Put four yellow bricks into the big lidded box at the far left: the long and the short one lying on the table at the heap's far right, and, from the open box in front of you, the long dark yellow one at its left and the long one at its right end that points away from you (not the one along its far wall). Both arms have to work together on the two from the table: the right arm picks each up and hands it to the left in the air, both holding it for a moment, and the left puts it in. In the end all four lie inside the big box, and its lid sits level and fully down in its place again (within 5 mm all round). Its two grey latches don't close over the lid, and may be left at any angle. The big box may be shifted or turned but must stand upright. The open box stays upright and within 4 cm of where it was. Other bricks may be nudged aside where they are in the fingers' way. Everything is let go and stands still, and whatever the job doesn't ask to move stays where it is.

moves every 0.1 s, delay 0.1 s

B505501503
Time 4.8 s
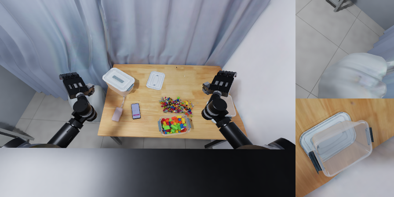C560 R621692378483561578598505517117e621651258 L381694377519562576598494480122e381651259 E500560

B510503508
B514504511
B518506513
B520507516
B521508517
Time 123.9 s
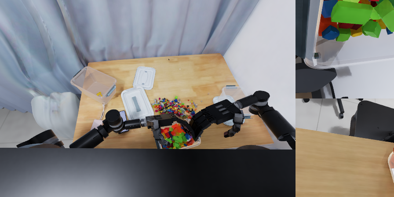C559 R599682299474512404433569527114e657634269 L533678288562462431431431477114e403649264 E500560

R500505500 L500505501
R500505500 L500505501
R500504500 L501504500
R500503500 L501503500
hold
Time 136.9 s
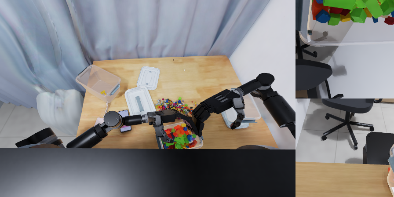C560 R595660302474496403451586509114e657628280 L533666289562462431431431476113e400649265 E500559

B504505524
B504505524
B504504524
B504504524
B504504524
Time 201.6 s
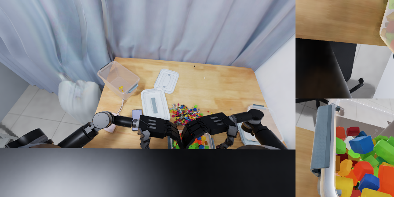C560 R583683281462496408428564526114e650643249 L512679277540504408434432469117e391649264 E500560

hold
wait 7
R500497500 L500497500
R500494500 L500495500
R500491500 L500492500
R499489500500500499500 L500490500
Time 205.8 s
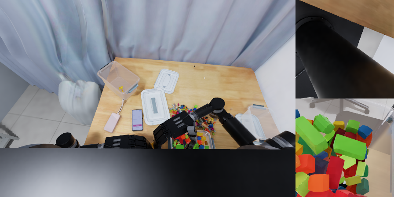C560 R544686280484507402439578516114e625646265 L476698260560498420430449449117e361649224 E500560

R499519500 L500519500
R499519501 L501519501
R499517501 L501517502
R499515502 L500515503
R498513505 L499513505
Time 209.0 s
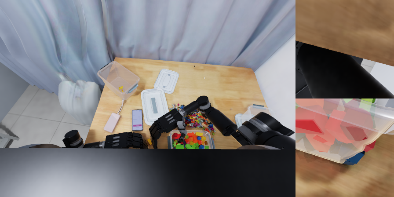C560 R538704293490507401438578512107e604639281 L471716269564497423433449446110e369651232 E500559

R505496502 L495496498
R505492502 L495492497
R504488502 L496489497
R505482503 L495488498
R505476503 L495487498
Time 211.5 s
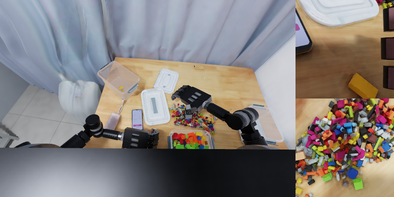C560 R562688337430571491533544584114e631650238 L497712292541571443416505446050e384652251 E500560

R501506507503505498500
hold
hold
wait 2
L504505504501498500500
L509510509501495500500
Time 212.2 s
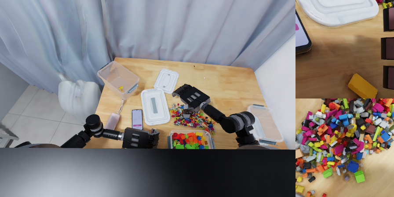C560 R563691339431573499541540582117e625653232 L498714293540572443416506447050e385653253 E500560

L512512510500493500500
L512514510500493500500
L508513506500495500496
L505512503
L503511501
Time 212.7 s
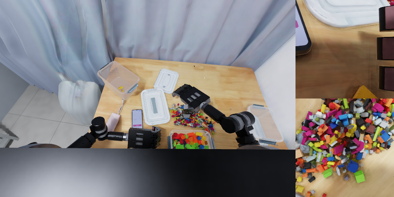C560 R563691339431573499541540582117e625653232 L503721298546572449421506438045e392653253 E500560

L502508501
L501505501499500500496
L501502501
L502501501500500500494
L502502501500500500493
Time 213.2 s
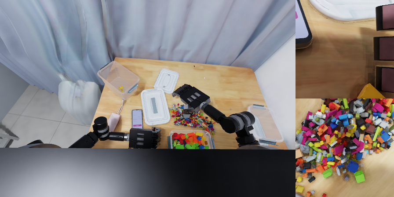C560 R562690340431573498540540583117e625651234 L503723298547572449423506437036e395651253 E500560

L501501501500500500495
L501500501500500500494
L501500500500500500496
hold
hold
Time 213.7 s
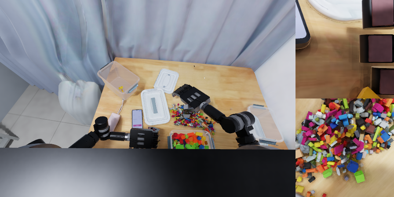C560 R562690340431573498540540583117e625651234 L504723298547572449423506437020e396651254 E500560

hold
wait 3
L500497500
L500494500
L499489500
L499485500
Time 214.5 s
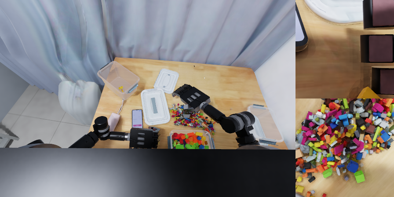C560 R562690340431573498540540583117e625651234 L504721298547572448422506437020e395651253 E500560

L500481500
L500478500
L499488500
L499498501
hold
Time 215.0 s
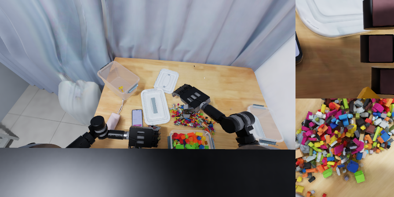C560 R562690340431573498540540583117e625651234 L504713298547572449422506437020e389652250 E500560

hold
L496488502
L493475505
L491465511501498500500
L489459515502496499500
L492460527503491495500
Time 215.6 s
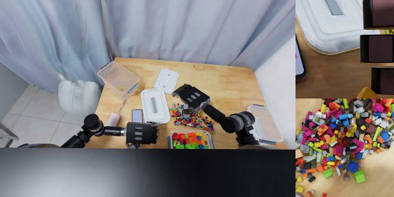C560 R563691339431573499541540582117e625653232 L502702302548572449423506436020e384653251 E500560

L496462538503487492500
L496464542502484491500
L495466545502482491500
L490469544502481491500
L484470545501481491500
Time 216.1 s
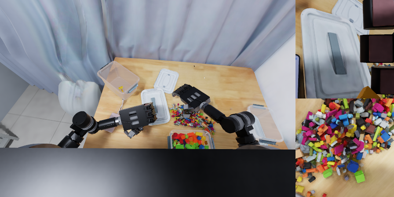C560 R563691339431573499541540582117e625653232 L499682324570565470447520418020e383654246 E500560

L478472544499481492500e504500492
L474474543499480493500e504500492
L469478541499480494500
L465481539498480494500
L459485536497480495500
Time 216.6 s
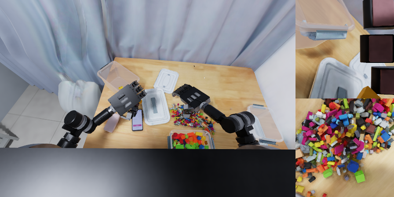C560 R563691339431573499541540582117e625653232 L485668350584554500485524404020e387654241 E500560

L456488533496480496500
L458493532494481497500
L460497532493483497500
L479503536491488499500
L494506524493494501500
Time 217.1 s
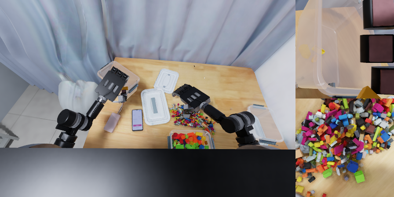C560 R562690340431573498540540583117e625651234 L462663368583549526524510403020e387651241 E500560

L493509532493494504500
L493519545484491505500e479471584
L491521550481492508500
L481517545481491509500
L472513541482490511500
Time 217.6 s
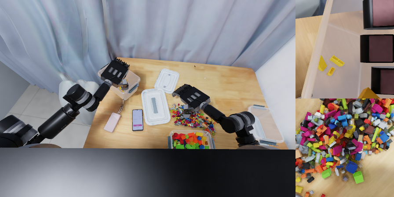C560 R562690340431573498540540583117e625651234 L456673389573565522539488409020e372639281 E500560

L468505532485491511500
L465499524488491510500
L471498518491492508500
L477497514493494506500
L488498507496497503500
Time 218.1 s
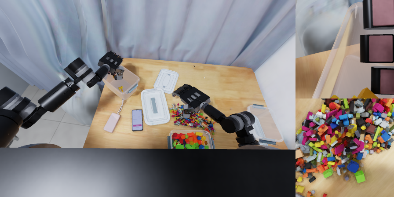C560 R562690340431573498540540583117e625651234 L439676403555582514557475422019e374623302 E500560

L498499502
hold
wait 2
L501511500
L501522500
L500529499
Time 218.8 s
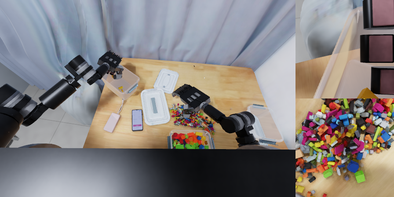C560 R562690340431573498540540583117e625651234 L437679404554583514559475423019e376622304 E500560

L500533500
L500535499500501500500
L500535499
L500535499
L501534499
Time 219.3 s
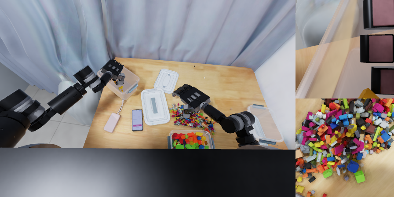C560 R562690340431573498540540583117e625651234 L437698405554583514558475423020e382626300 E500560

L500527499
L500522499e518508491
L500519500e519508491
L501519498
L501515499
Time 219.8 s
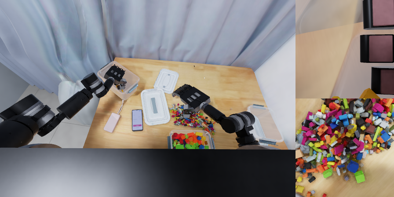C560 R562690340431573498540540583117e625651234 L437711405554583513558475423020e391630296 E500559

L500513500
L500507500499500500511
L500501500499500500511
Le502502496
Le502503496
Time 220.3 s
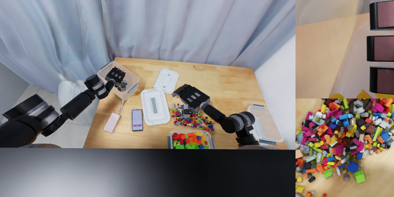C560 R562690340431573498540540583117e625651234 L438715405554583513558474423029e395630296 E500559

hold
L500500499500500500512
L500500499500500500512
hold
hold
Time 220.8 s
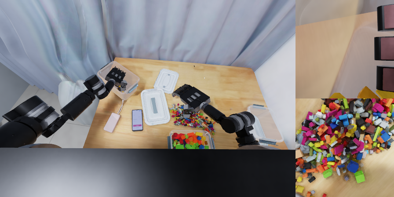C560 R562690340431573498540540583117e625651234 L438715404554583513558474423040e395631295 E500559

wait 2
L500498500
L500497500
L500486500
L500475500
L500466501
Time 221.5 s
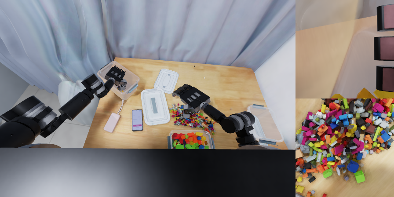C560 R562690340431573498540540583117e625651234 L438711404554583512558474423040e392630295 E500559

L500459501
L500457501
L500458501e474484515
L500458501e475480518
L498456502
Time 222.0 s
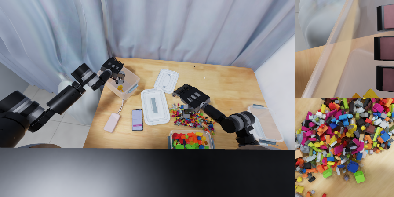C560 R562690340431573498540540583117e625651234 L438689404555583512558473423040e380626300 E500560

L499463501
L500469501
L500484501e492488509
L500496501e494492506
hold
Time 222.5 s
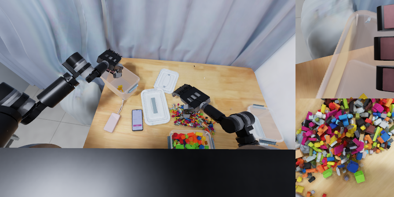C560 R562690340431573498540540583117e625651234 L438674404555583513558474423040e374620305 E500560

hold
hold
R500501500 L507496489500502499507
R499503500 L513491477500503499507
R499504499 L519487465499504499510
R499505499 L524483457498506498511e489499498
